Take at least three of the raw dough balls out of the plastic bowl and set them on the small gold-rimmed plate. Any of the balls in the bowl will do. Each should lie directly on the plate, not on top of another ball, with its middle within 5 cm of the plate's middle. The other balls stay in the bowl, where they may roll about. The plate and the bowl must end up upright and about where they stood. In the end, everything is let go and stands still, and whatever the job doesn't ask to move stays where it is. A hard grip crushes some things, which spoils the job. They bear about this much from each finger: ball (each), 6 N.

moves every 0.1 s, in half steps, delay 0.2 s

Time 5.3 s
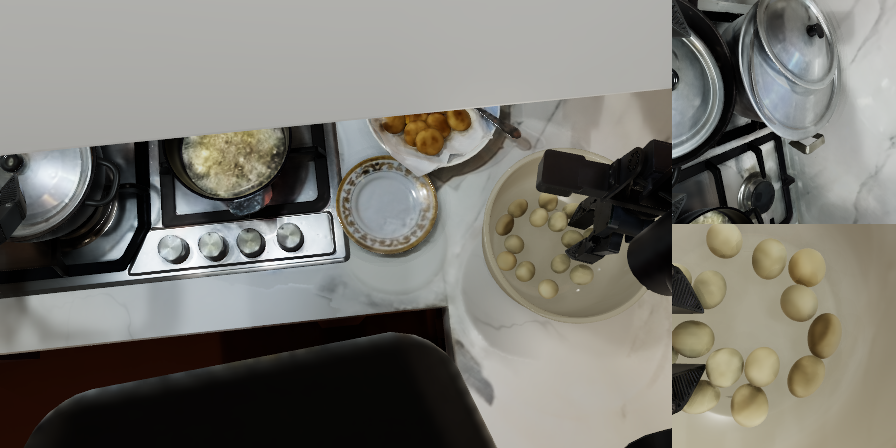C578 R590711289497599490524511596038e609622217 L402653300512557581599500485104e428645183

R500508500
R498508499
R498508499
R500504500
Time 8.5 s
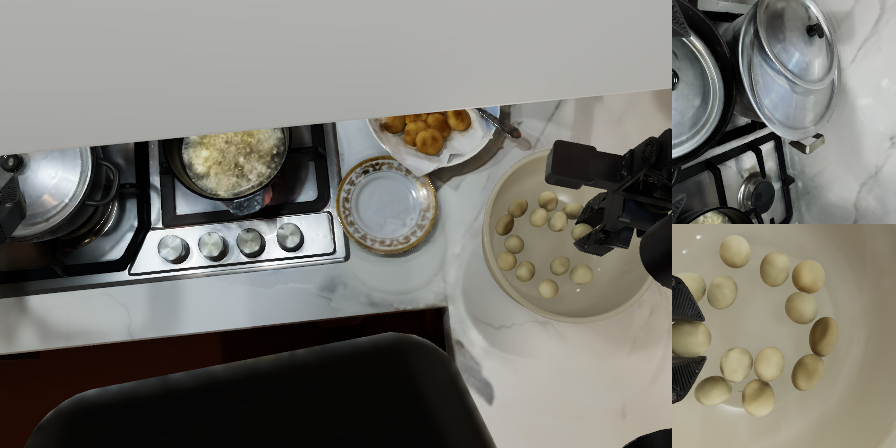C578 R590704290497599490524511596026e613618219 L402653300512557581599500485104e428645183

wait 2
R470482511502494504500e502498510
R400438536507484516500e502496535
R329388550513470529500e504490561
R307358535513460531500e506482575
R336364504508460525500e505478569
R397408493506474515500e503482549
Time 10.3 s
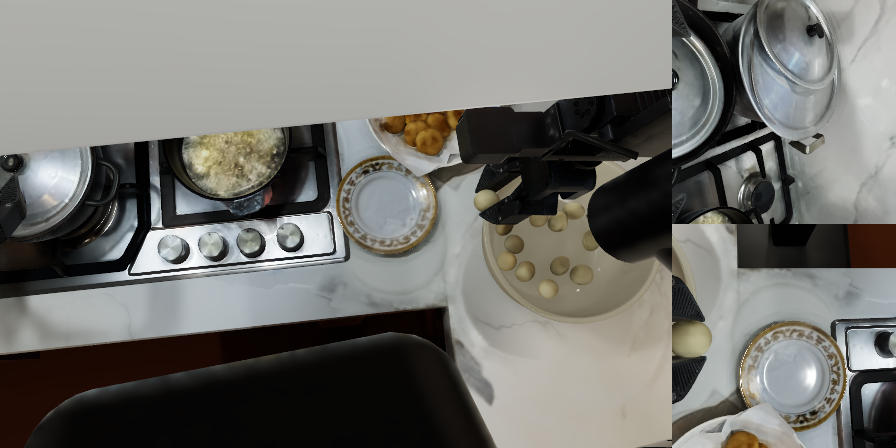C578 R547677295476597492492506599026e611617235 L402653300512557581599500485104e428645183

R351640501504464498500e381594531
R351610488505462497500e388570532
R394566487504472498500e424540523
R453524494500488500500e467516512
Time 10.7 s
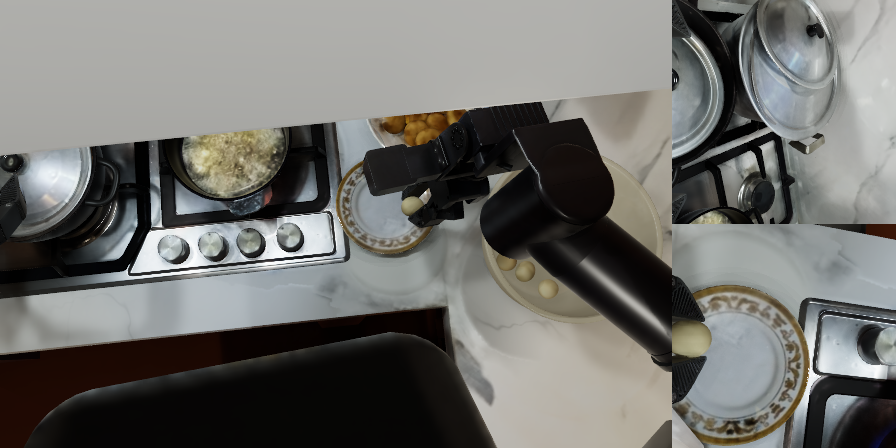C578 R524703299479598493472501596026e594633238 L402653300512557581599500485104e428645183

R490504502
hold
hold
hold
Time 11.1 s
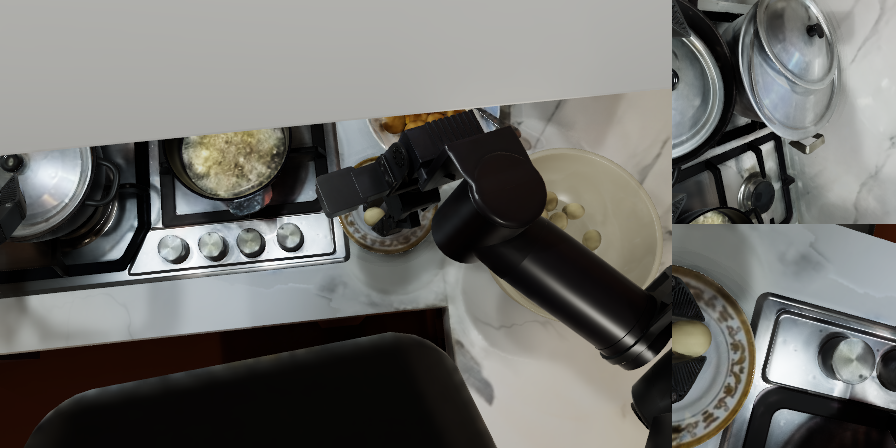C578 R515708297480598492464501593026e585638241 L402653300512557581599500485104e428645183

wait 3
R500504500
R500508500
R500508500
R498508499
R498508499
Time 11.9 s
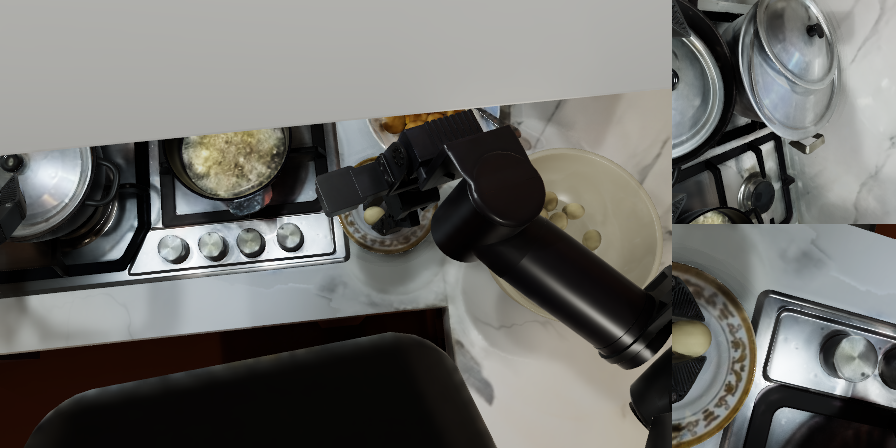C578 R515709298480598492464500593026e585638241 L402653300512557581599500485104e428645183

R498510499
R498510499e506494508
R498508499e506494508
R503508503
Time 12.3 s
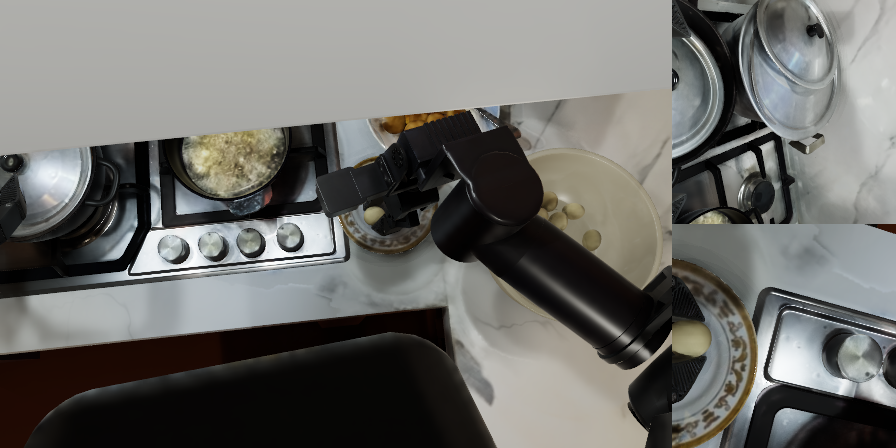C578 R514711298480598492464500593026e585638241 L402653300512557581599500485104e428645183

R502508501
R500506497
hold
hold
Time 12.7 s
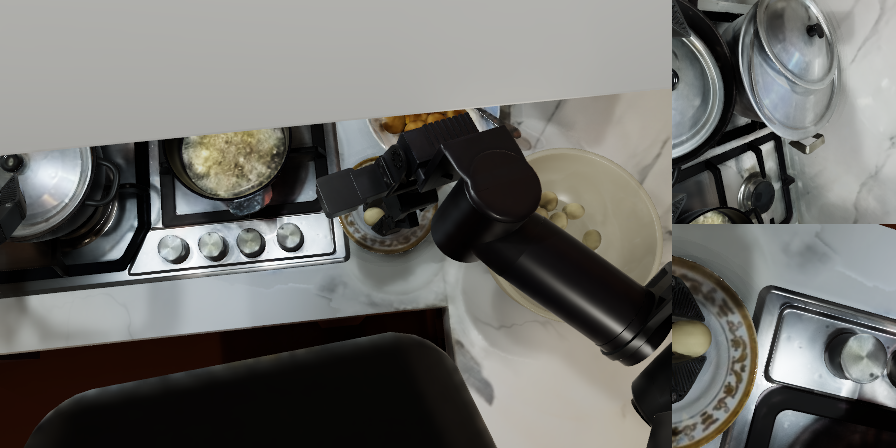C578 R515712298481598492464501593026e585637242 L402653300512557581599500485104e428645183

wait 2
R498502499500500500516
R498502499500500500516
R503490500500500500512
R506478502
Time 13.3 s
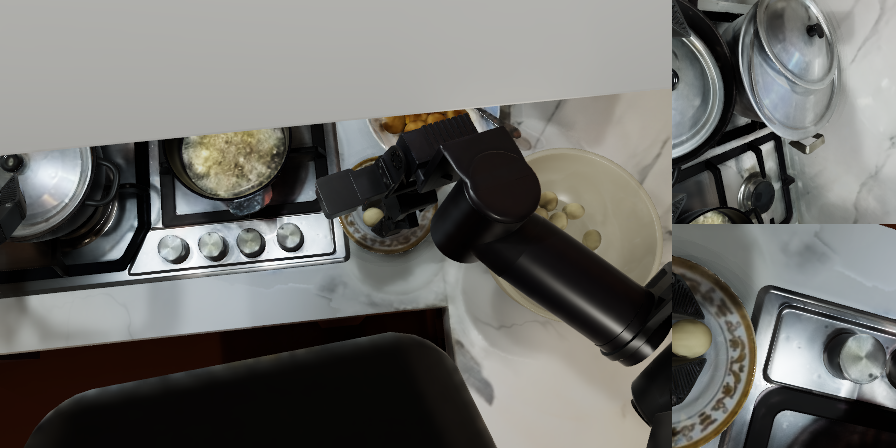C578 R514712298480598492464500593033e585637242 L402653300512557581599500485104e428645183

R507470504
R508470506
R506474508
R502484507
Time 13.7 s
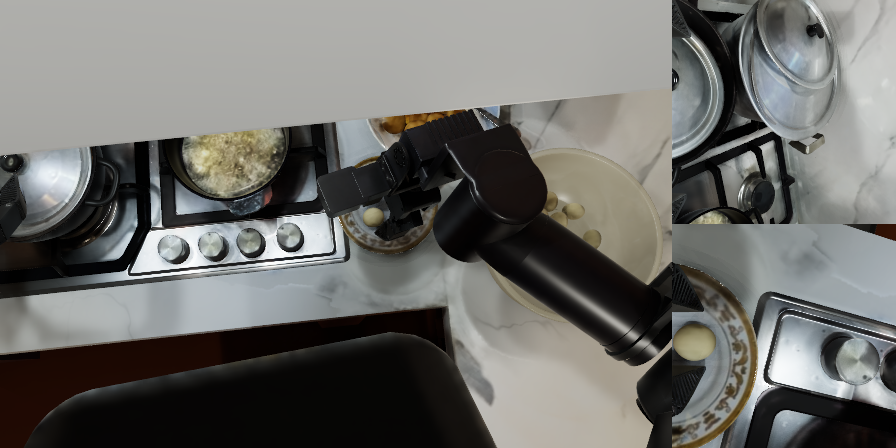C578 R515709298480598491464501593041e586637242 L402653300512557581599500485104e428645183

R502494504e508492509
R502498504e506492508
R502498504
R500498503
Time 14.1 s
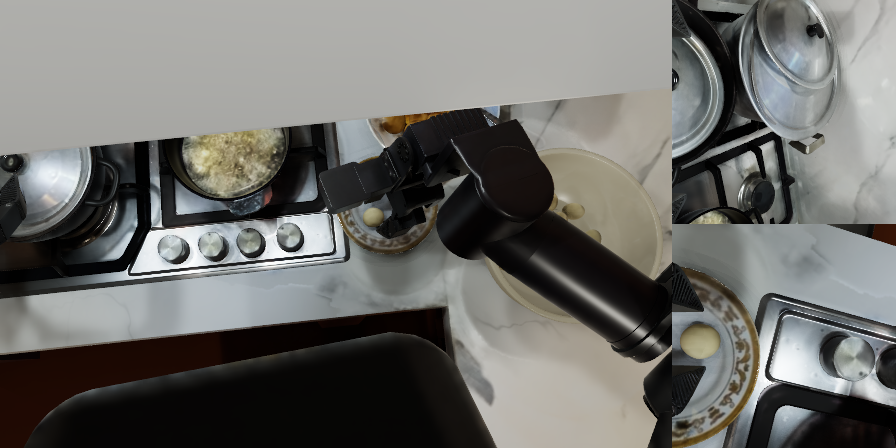C578 R516706298480598491464501593041e587636243 L402653300512557581599500485104e428645183

R500498503
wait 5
R510494500500504500500e507496498
R535478505498512499500e524488494
R567460507496524499500e544476487
R593440504496534499500e565462481
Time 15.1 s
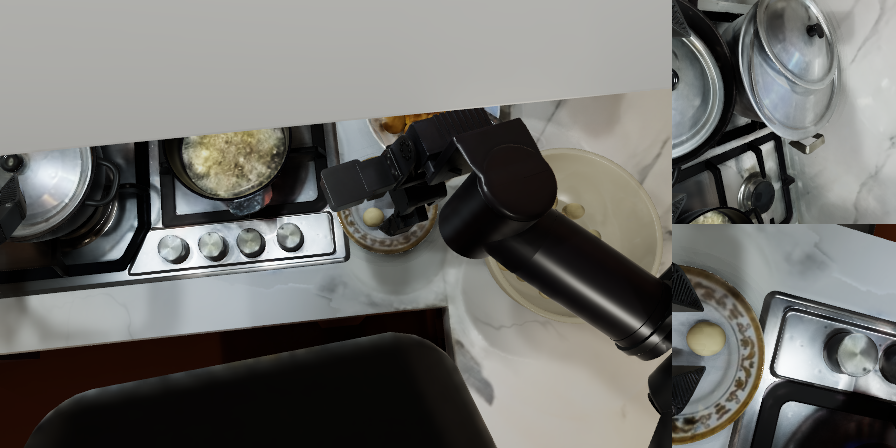C578 R517705299480598492466501594041e590634243 L402653300512557581599500485104e428645183

R608422499495536496500e576448477
R608408489497536495500e578436479
R600400479497534495500e576428477
R586400468497528495500e569424479
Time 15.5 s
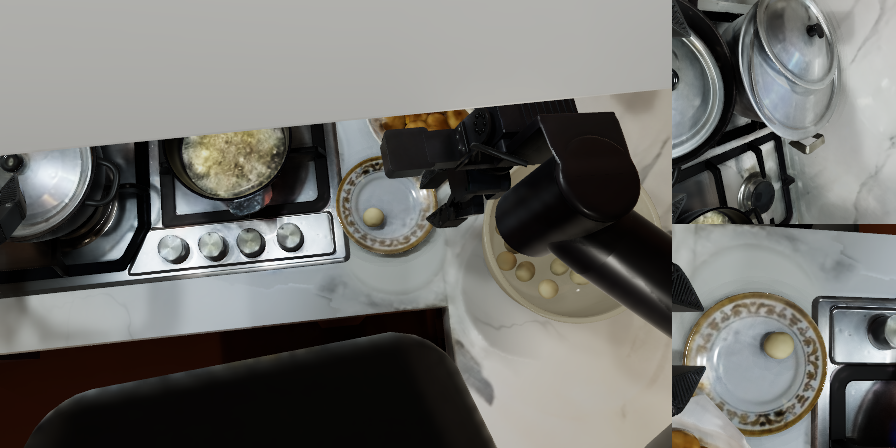C578 R536691299480598494490505599041e601626240 L402653300512557581599500485104e428645183

R569408464498524493500e560424485
R553422461498518493500e546430489
R537442465497510495500e533444491
R519466477497506497500e519466495
